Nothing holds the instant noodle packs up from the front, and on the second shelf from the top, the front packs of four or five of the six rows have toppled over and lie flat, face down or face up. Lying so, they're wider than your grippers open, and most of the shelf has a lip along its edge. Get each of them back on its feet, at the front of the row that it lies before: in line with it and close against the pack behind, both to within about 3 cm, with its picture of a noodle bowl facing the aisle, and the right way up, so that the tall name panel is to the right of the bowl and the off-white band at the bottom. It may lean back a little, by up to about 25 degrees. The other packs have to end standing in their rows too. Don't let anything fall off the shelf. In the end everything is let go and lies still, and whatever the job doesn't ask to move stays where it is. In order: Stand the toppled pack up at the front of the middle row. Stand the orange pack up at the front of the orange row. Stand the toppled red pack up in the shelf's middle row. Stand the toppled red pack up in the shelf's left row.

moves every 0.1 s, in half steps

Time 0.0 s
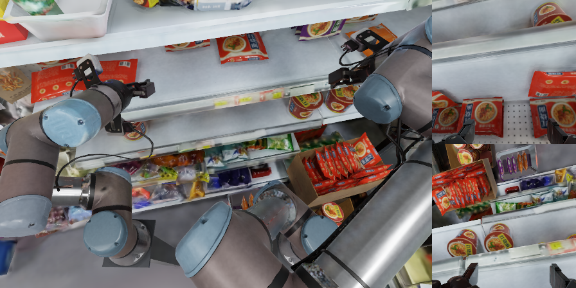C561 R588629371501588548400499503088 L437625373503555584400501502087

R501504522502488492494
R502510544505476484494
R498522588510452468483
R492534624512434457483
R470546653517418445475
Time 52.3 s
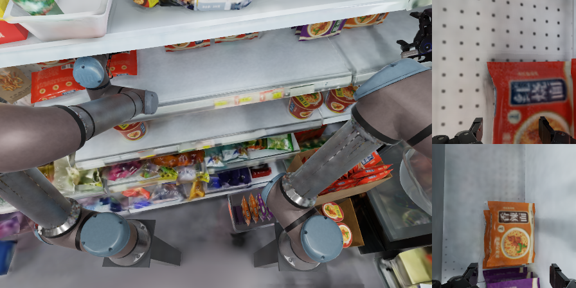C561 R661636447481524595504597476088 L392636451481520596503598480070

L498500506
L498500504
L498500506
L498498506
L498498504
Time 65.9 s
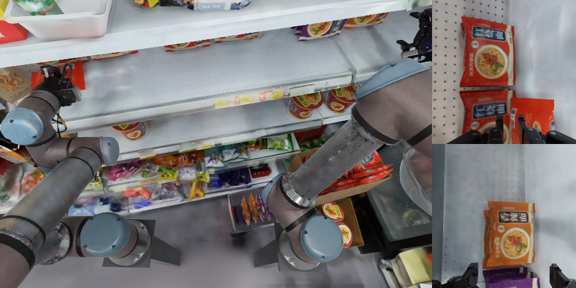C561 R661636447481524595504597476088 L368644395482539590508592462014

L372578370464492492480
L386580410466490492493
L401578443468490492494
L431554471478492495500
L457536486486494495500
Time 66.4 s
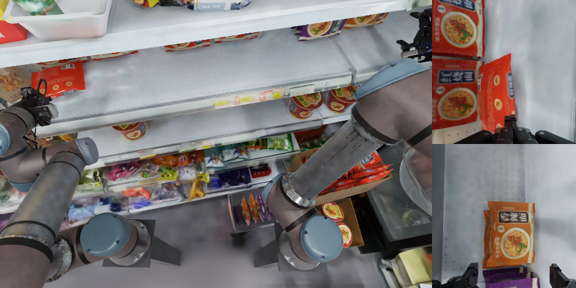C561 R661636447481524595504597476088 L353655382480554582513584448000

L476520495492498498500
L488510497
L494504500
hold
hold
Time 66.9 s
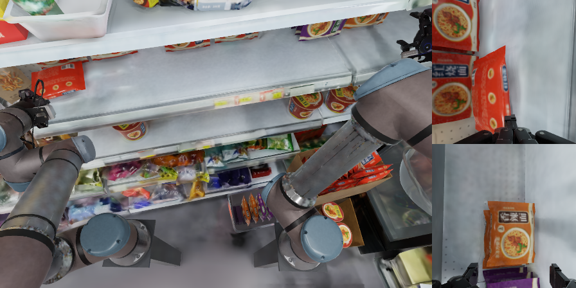C561 R661636447481524595504597476088 L350657381479556580514583446000

hold
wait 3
L500506502498498500500
L500514502496496498500
L498522504494496498500
L498528504492496498500
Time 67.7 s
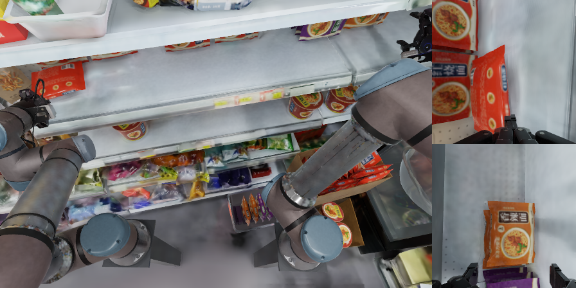C561 R661636447481524595504597476088 L350658381479557579515582445000

L498532504492496498500
L496534504492496498500
L496532508492496498500
L494532510492496498500
L493526516494496498500
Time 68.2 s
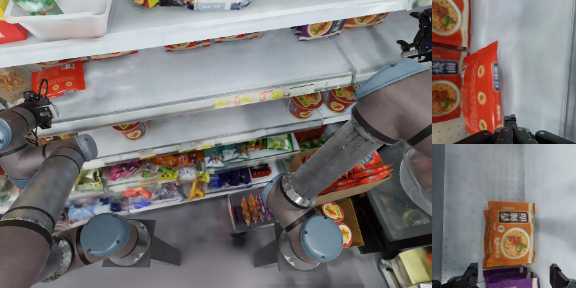C561 R661636447481524595504597476088 L349662382478560577517580442000

L491522520
L489514523
L489508527
L489506527
L489504527
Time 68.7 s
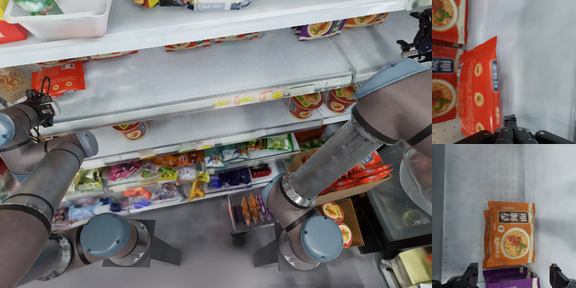C561 R661636447481524595504597476088 L348664386478562576518579441000

L487502525
L485502523500502500500
L485500521
L485500519500506500500
L483500517500506500500
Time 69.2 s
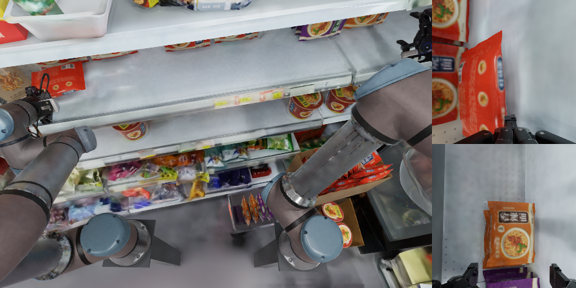C561 R661636447481524595504597476088 L346665389478562576517579441000

L483500515500506500500
L485500513500506500500
L487500511
L488500509500506500500
L490500509
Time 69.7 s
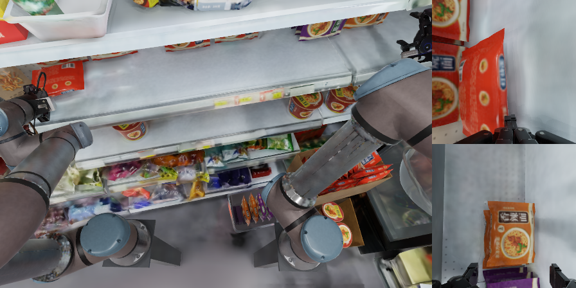C561 R661636447481524595504597476088 L344665391481562576515579440000

L490500507
L490500507500504500500
L490500507
L492500508500504500500
L492500508
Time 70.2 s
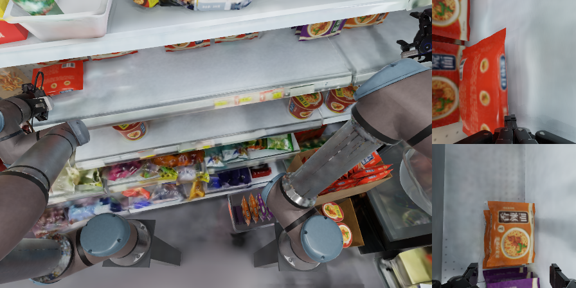C561 R661636447481524595504597476088 L342665392483562577514579440000

L492500510500504500500
L492500510
L494500510
L494500510500504500500
L494500510
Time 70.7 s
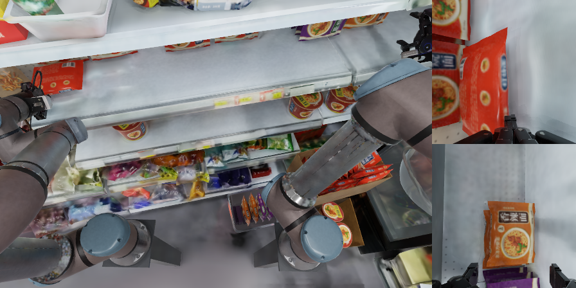C561 R661636447481524595504597476088 L341665394484562577513579440000

L495500512
L495500512
L495500512
L500500500
L500500500
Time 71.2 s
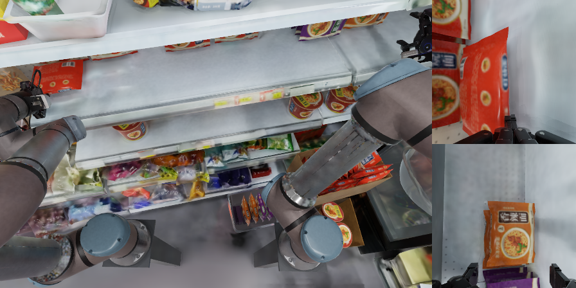C561 R661636447481524595504597476088 L340665395484562577513579439000

L502500496
hold
L500488498512500503500
L500476500524500505500
L498466504536500508500
L498458506546500510500
L498458504548502510500
L500458504548502510500
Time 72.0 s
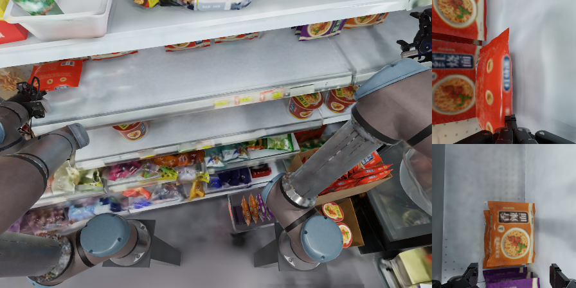C561 R661636447481524595504597476088 L340660395482547587509588454000

L500462502540502508514
L500468502532500506505
L500478502520500503505
L500488500512500503505
L502494500506500500493
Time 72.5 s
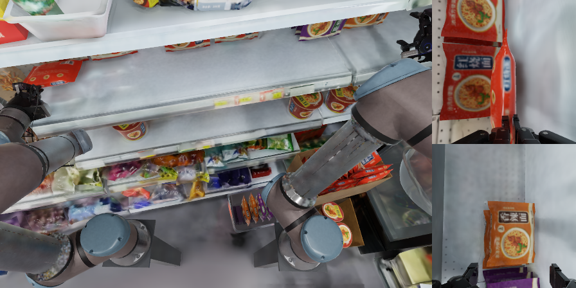C561 R661636447481524595504597476088 L339656396481533593506595468006

hold
hold
hold
hold
L500498502500500500514
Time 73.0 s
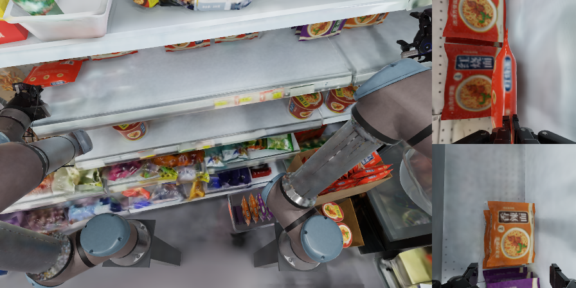C561 R661636447481524595504597476088 L339655396481532593506595469005

L500496504500500500510
L500492504500500500522
L500490506498500500522
L500488508502500500521
L500488510506500500523
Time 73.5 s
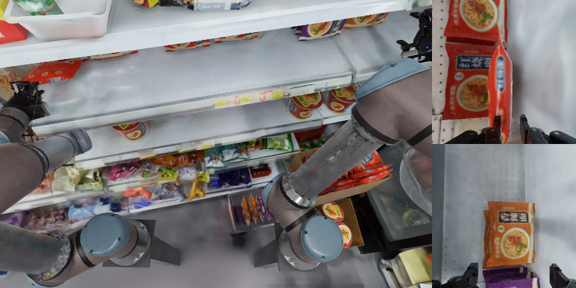C561 R661636447481524595504597476088 L339654396481532593506595469026

L499484516516500503523
L497480520526500505521
L497476526532500506517
L497472530538500508515
L497458530528500505523
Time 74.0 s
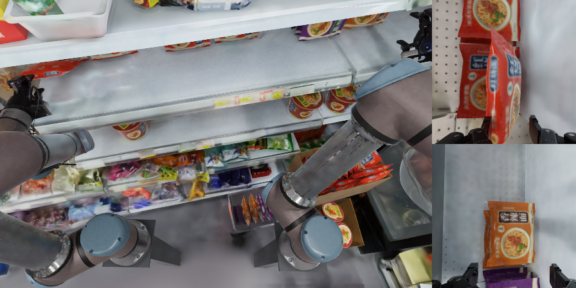C561 R661636447481524595504597476088 L339651399480521596504598479049

L496444532516500503521
L494444540506500500516
L490446550498500500516
L489448558494500498500
L487454563492500498500
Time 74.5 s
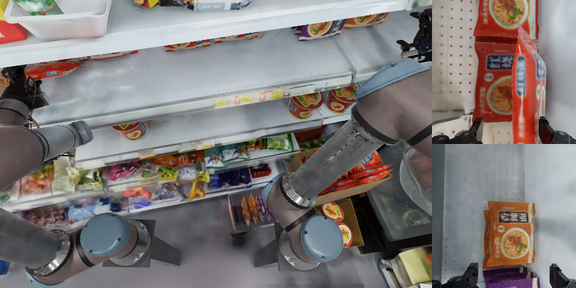C561 R661636447481524595504597476088 L337643406480515597503599485070

L487458567490500498500
L487462569488500497500
L486466571490500500500
L486472571494500500500
L489478564
